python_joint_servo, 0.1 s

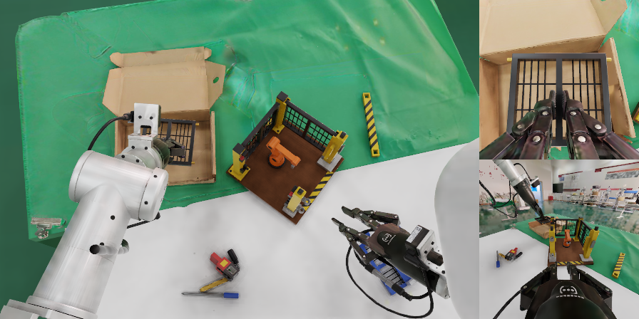R joints -5 33 -111 108 57 -10 41, 285 -65 107, 64 51 -57, 63 -78 0, 28. L joints -66 -51 137 -84 -50 52 -102, 514 300 111, 50 -9 -86, -21 -98 -2, 8. Camera 148 184 988, 33 -5 -94, -15 -99 0
right.servo_j([-0.085, 0.582, -1.936, 1.887, 1.003, -0.175, 0.722])
right.gripper.move(0.028)
left.servo_j([-1.144, -0.885, 2.387, -1.462, -0.874, 0.912, -1.779])
left.gripper.move(0.008)

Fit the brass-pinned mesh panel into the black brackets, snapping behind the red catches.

left.servo_j([-1.133, -0.958, 2.393, -1.572, -0.886, 0.893, -1.696])
left.gripper.move(0.000)
